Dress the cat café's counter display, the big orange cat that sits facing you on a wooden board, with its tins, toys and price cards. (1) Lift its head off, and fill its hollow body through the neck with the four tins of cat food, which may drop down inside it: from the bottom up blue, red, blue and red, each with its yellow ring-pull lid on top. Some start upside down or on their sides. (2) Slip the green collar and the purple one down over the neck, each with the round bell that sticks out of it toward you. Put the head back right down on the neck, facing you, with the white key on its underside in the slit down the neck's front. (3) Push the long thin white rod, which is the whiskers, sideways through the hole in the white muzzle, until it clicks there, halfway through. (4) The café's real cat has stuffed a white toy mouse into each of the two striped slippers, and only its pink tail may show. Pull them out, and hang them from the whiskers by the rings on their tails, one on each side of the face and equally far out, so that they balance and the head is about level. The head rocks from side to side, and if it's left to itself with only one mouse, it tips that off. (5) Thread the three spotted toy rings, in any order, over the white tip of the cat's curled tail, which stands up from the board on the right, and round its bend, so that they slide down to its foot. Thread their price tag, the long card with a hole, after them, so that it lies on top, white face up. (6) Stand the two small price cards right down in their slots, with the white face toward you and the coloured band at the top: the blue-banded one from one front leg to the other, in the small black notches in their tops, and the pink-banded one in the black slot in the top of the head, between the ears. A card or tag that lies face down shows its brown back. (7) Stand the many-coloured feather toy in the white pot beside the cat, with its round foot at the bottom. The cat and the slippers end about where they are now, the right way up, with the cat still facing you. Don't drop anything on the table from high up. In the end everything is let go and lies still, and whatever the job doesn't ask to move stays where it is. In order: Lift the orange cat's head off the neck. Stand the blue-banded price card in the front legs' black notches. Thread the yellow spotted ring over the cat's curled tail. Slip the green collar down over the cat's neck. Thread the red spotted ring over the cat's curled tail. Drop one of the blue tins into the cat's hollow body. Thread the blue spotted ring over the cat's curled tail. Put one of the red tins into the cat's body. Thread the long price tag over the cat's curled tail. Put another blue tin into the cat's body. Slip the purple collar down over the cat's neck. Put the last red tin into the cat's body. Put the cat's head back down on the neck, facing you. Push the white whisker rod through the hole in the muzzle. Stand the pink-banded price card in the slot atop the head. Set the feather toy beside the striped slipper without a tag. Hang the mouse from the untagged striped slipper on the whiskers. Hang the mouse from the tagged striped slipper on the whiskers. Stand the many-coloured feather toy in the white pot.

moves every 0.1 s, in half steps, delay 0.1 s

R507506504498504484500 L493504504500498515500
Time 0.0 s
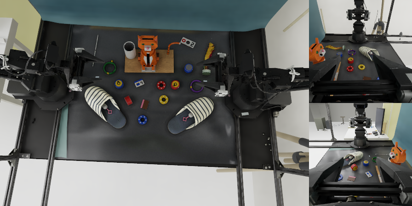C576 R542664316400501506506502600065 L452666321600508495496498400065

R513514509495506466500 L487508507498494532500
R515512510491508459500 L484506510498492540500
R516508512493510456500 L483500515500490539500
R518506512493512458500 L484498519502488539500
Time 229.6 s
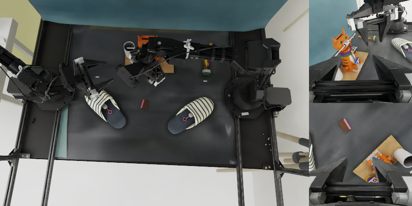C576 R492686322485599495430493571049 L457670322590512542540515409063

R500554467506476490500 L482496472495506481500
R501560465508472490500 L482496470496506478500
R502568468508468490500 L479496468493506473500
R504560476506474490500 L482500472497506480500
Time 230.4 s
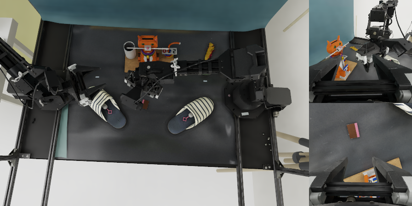C576 R490704313494600498410496544049 L453667316593498538538499407063

R508554492506478490500 L499510496507502502500
R509554494506480490500 L499510496507502502500
R507546494506482492500 L499508496
R509532494504488493500 L499506498
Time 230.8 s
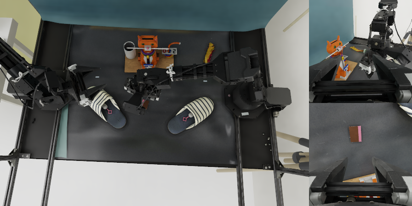C576 R490712312498600500405498532049 L453668315593497537537501407063

R509528496503492495500
R509526496501496496500
R509526496
R509526496
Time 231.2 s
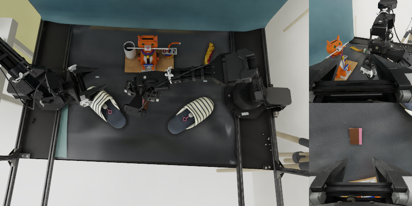C576 R490715312498600500405498531049 L453669315593497537537502407063

R511526493
R509526494
R511520493
R509514496
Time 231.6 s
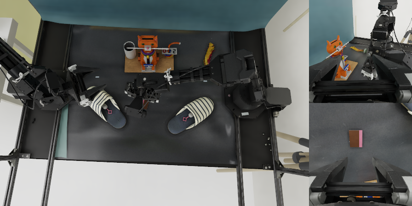C576 R490718311498600500405498530049 L453669315593497537537502407063

R510512497
R509508496
R510508497
R510508497
R508506498
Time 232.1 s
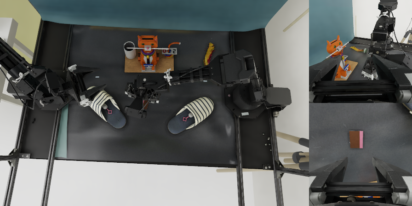C576 R490718311498600500405498530049 L453669315593497537537502407063

R506506498
R504502501
R502500499
hold
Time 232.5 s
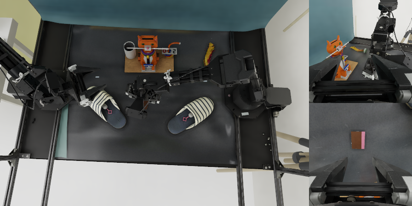C576 R491719311500600500404500530049 L453669315593497537537502407063

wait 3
R498518486
R499532473500504500500
R499536465
R499528473
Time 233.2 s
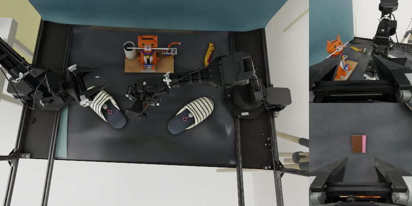C576 R491723307500600501405500531049 L453669315593497537537502407063

R498526486
R499526496
R501526502
R499522502
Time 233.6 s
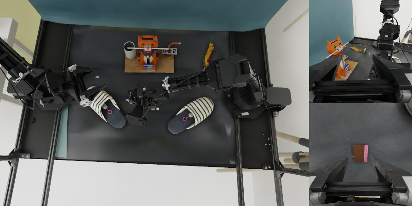C576 R491728306500600501405500531049 L453669315593497537537502407063

R499520502
R501520502
R501518502
R501516502
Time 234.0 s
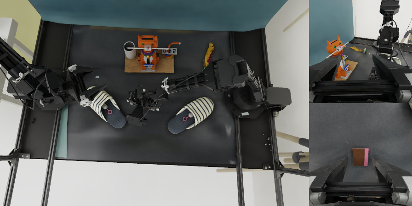C576 R491730306500600501405500531049 L453669315593497537537502407063

R501510502
R499504502
R501504502
hold
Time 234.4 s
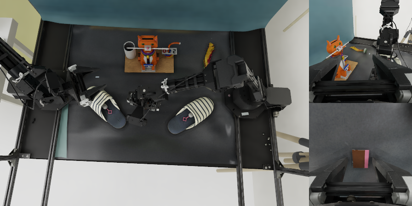C576 R491731306500600501405500531049 L453669315593497537537502407063

hold
R498502501500502500470
R501502502500502500470
R501502502500500500482
R501500502500500500488
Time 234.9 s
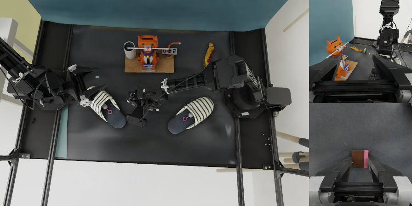C576 R491731306499600501405499531031 L453669315593497537537502407063

R501500502500500500488
R500502500500500500488
R500472506500498506490
R499442513500494515490
R495430514500494516490
R492414517499490529490
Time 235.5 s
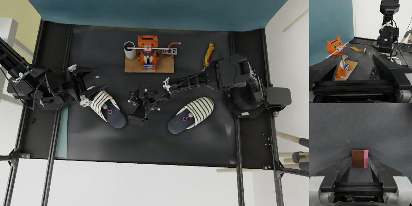C576 R492727306496600501404496528031 L453669315593497537537502407063

R495408522498482538490
R497404521497478544490
R499406521497478544490
R500410516497478544490
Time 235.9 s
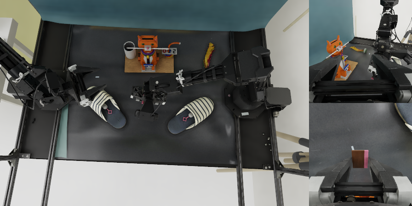C576 R493713309473596497404473513031 L453669315593497537537502407063

R500410515497480544490
R501408518495480545490
R502408522495480543490
R500406525495482543490 L525490491
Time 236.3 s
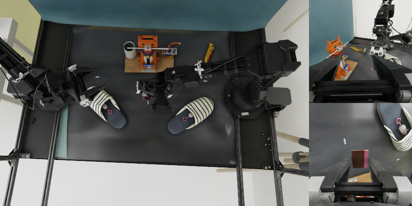C576 R495700312452587489413451498031 L453668315593497537537502407063

R503406526495482545490 L547482483
R502416522494484541490 L570488482
R501422520493488537490 L578498483
R500434516493492529490 L573502487
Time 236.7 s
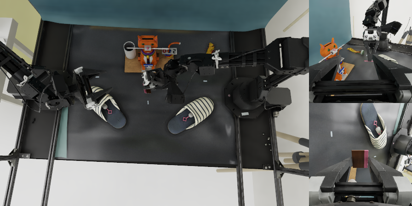C576 R496688315436574480427433488031 L464668311593498536536503407063

R500438516493492527490 L571504494
R502442514495490526490 L568504499
R502446516494492524490 L563502502
R501456512493496519490 L551500505
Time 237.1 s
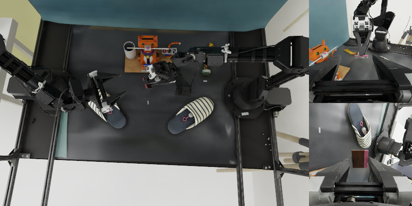C576 R497681317428565474437424484031 L474669309593498536536503407063

R499460511494496516490 L537496507
R499462511496496516490 L526492512
R499466513496496516490 L518490514
R499470511495498514490 L516490512
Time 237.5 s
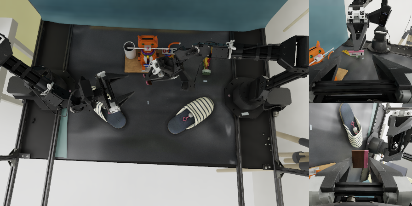C576 R497676318424558470445418482031 L479670310593498536536503407063

R500474508494498510490 L514492513
R500474508496498509490 L514490513
R500474508496498509490 L514490513
R498474509496498509490 L514490513
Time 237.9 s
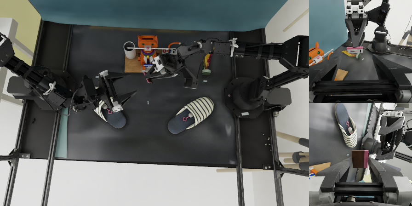C576 R498673319422553467450415481031 L481670311593498536536503407063

R500482506496498507490 L507490513
R498488507 L504490509
R497490505 L502488508
R497492505 L502490508
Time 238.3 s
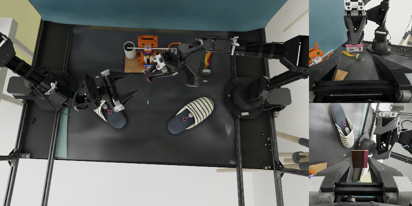C576 R498671320421551466453414481031 L482670311593498536536503407063

R498492507 L502490508
R497494505 L502490508
R497494505 L502490508
R499494502 L499492504
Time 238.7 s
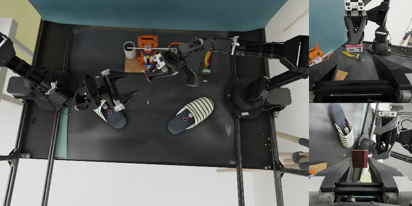C576 R498671320421551466453414482031 L483669312593498537537503407063

R497496503 L499494502
R498496499
hold
R498496501
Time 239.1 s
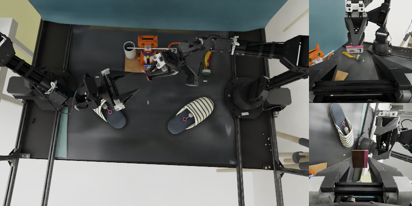C576 R498671320421550466453413483031 L483669312593497537537501407063

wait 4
L518504512498498499500
L530506521
L538510525
L530510521
L528508511
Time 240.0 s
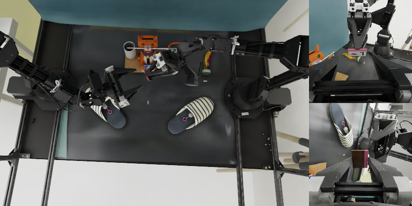C576 R498671320421550466453413483031 L488669316592497538538500408063

L524506506
L522504505
L520504505
L520504505
